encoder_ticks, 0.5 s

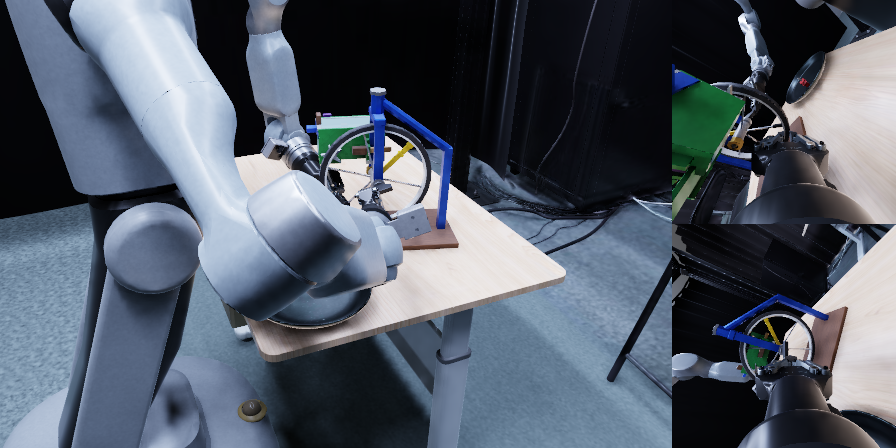R joints -33 33 -42 99 111 -4 -24, 416 -15 123, 45 87 -21, 21 -33 -92, 0. L joints 157 65 -40 -77 7 -34 -67, 393 65 46, 15 -95 -28, -52 16 -84, 14. Camera -24 -905 628, 33 81 -49, 93 -38 -1
1671,2424,1571,3172,3312,1998,1781,0,3838,2782,1593,1176,2127,1663,1288,14

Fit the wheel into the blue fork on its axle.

1666,2411,1571,3199,3313,2007,1793,0,3838,2782,1593,1176,2127,1663,1288,0
